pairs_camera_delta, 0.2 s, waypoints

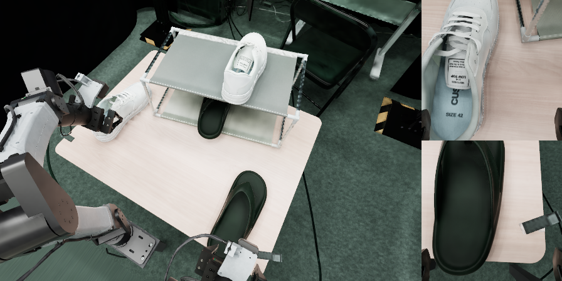R 58 278 528, 32 -15 94, 90 36 -24, 98. L -323 -81 687, 23 -12 97, 92 35 -17, 97. Camera 713, 0 -47 -88

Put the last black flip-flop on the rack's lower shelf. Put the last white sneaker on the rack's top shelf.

R: position x=-15 y=+5 z=+9 rotation rx=+2.1 ry=+0.4 rz=+2.5 | L: position x=-17 y=+2 z=-6 rotation rx=-0.3 ry=+2.8 rz=+2.8 grip=+1
